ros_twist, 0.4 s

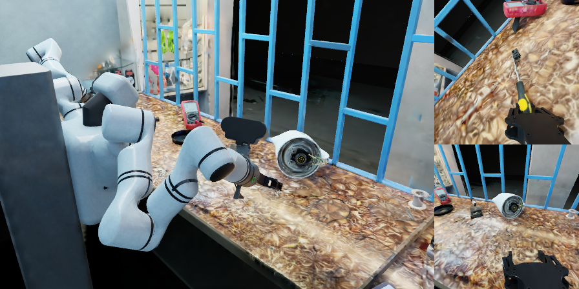R 243 -422 141, 77 29 -57, 36 -93 0, 62. L 332 635 31, 70 8 -71, -48 -69 -55, 29. Camera -335 -907 559, 60 70 -39, 76 -66 0

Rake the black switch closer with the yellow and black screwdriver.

right_twist: {linear: {x: 0.000, y: 0.000, z: 0.000}, angular: {x: 0.00, y: 0.00, z: 0.00}}
right_gripper: {position: 0.062}
left_twist: {linear: {x: -0.049, y: -0.084, z: -0.003}, angular: {x: -0.11, y: 0.08, z: -0.01}}
left_gripper: {position: 0.000}
